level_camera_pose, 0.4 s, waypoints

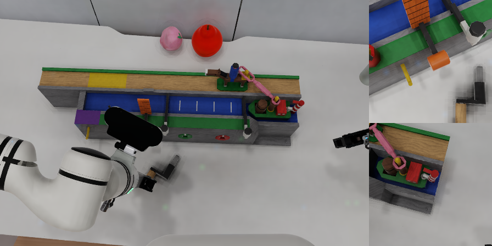R 329 600 209, -6 98 20, 96 0 27, 39. L -97 684 154, 6 97 24, 91 5 -42, 29. Camera 771, 0 93 38, 100 0 0
R582650302494598520596500527039 L476671288506597524591505458029

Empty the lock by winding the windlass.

R582650302494598521596500527039 L474675284507599515587502450029
